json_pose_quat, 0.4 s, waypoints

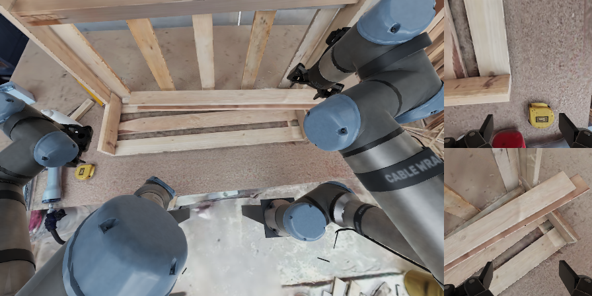R 422 -332 334, 34 -12 -93, -53 -84 -9, 88. L 300 499 158, 1 16 -99, -100 4 0, 87. Camera 73 -19 761, 34 -5 -94, -6 -100 3
{"right": {"position": [0.422, -0.332, 0.334], "rotation": [0.007, 0.941, -0.282, 0.184], "gripper": 0.088}, "left": {"position": [0.300, 0.499, 0.158], "rotation": [0.059, -0.691, 0.718, 0.057], "gripper": 0.087}}

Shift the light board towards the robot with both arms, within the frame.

{"right": {"position": [0.463, -0.302, 0.250], "rotation": [0.017, 0.840, -0.533, 0.103]}, "left": {"position": [0.401, 0.334, 0.155], "rotation": [0.023, -0.688, 0.725, 0.021], "gripper": 0.088}}
